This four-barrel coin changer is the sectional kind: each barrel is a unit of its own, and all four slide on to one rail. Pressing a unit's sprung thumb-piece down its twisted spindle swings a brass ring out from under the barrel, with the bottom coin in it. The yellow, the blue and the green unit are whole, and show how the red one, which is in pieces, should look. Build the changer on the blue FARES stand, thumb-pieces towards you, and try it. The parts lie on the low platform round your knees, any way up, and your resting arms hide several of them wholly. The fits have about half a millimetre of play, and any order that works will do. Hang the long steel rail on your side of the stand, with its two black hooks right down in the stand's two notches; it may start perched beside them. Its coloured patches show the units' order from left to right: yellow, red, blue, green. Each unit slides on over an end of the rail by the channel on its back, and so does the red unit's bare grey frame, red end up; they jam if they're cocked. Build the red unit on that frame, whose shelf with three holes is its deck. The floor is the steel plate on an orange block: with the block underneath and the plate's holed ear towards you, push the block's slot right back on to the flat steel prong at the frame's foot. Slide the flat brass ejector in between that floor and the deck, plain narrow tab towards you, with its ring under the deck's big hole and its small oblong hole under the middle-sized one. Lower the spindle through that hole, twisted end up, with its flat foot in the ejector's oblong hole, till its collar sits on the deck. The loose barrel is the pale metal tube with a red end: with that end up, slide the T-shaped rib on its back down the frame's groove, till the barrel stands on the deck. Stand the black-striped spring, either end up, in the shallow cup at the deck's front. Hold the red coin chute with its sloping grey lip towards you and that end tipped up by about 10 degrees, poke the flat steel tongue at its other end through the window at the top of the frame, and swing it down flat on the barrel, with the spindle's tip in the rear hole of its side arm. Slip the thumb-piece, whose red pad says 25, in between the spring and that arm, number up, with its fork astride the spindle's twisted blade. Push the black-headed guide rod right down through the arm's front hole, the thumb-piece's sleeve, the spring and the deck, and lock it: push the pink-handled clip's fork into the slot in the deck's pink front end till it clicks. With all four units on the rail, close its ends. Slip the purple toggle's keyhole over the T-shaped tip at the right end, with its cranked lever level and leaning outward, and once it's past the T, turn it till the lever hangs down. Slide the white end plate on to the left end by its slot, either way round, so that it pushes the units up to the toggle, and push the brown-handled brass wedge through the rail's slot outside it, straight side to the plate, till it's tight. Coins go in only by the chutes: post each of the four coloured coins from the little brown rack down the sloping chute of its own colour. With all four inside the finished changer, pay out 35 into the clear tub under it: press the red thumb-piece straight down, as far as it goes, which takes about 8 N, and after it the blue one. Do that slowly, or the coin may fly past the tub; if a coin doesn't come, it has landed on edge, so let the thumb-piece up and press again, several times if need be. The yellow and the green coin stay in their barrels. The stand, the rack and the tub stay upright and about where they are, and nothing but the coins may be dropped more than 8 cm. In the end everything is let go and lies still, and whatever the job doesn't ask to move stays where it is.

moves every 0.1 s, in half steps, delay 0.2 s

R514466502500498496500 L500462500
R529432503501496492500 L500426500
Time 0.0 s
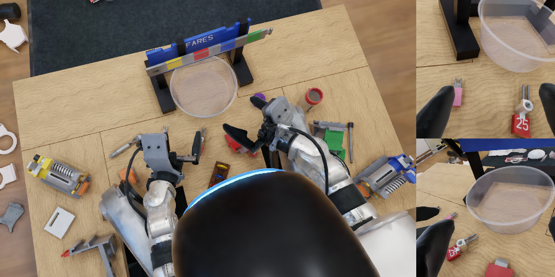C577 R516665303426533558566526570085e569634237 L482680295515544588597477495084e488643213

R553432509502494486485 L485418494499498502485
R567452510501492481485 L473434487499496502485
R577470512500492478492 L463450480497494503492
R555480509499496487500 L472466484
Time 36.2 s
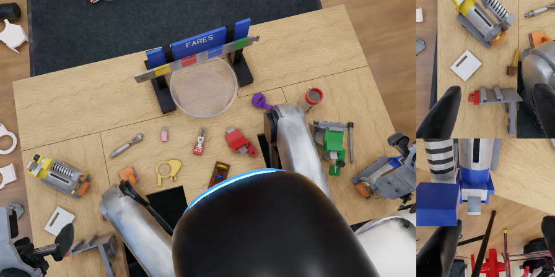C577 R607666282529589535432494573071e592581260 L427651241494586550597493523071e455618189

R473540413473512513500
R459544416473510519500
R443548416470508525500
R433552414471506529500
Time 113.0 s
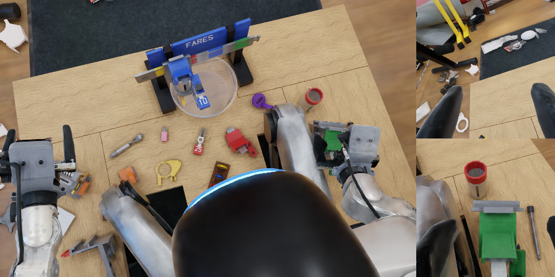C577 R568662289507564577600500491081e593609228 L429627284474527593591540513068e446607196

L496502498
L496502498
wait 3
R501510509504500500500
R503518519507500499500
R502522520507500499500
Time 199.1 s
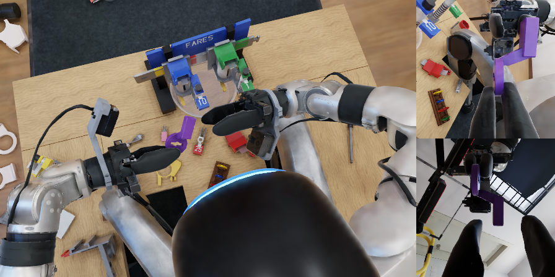C577 R500621285410476465540425448034e571604280 L486630275591528532541425448007e443609219

R495486511
R497488512
R497486512
R497486514
R497488514
R497488514
R497486514
R495486511
R495486511
R495486511
R497486512
R497486514
R497488512
R498490510
R498490510
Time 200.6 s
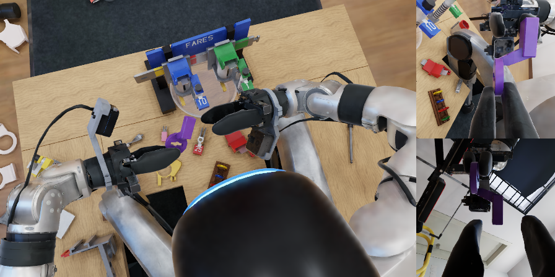C577 R500620285410475465541425448034e571604280 L486630275591528532541425448007e443609219

R498490510
R498490510
R496490509
R496490509
R499494508
R500496506
R500496506
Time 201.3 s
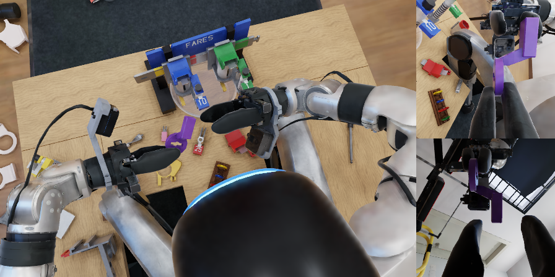C577 R500620285410475466541425448034e571604280 L486630275591528532541425448007e443609219

R500496506
R500496506
R500496506
R500496506
R498496506
R498496504
R498496504
R498496504
R498496504
R498496504
R498496504
R487492499497502503500
R478488495494504504500
R473486491493504506500
R477488493496502505500
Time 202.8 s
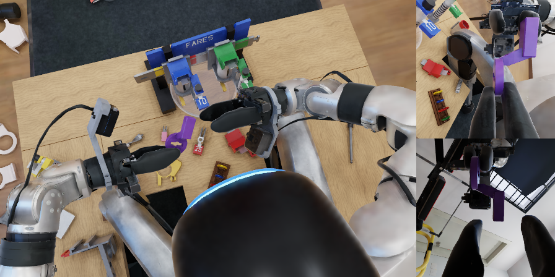C577 R498619285409474467541424449034e571605280 L486630275591528532541425448007e443609219

R481490494
R484492496
R484490496
R483490495
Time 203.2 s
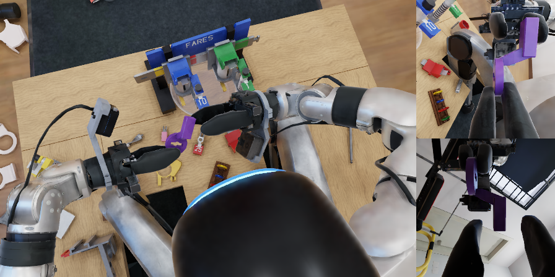C577 R495618284409472468541424450034e569606281 L486630275591528532541425448007e443609219

R483488495
R488490497
R494492500
R496494500
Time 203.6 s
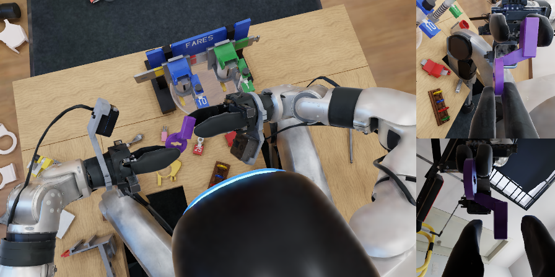C577 R493618283409472468541424450034e569606281 L486630275591528532541425448007e443609219

R497494501
R497494501
R497494501
R497494501
R497494501
R497494501
R497496501
hold
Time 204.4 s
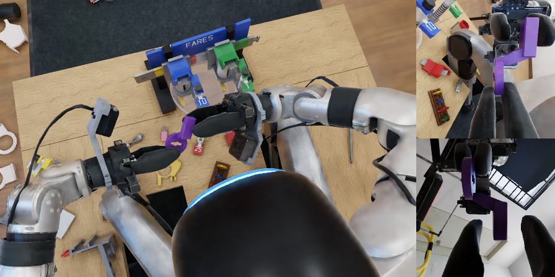C577 R492617283409472468541424450034e569606281 L486630275591528532541425448007e443609219

hold
R500500500500500500466
R500500500500500500466
R500500500500502500481
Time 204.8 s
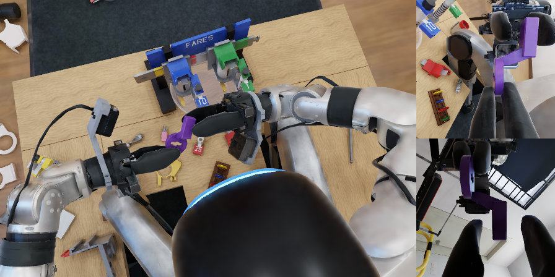C577 R492617283409472468541424450016e568606281 L486629275591528531541425448007e443609219

R500498500500500500490
R500498500500500500490
R501498498499500502490
hold
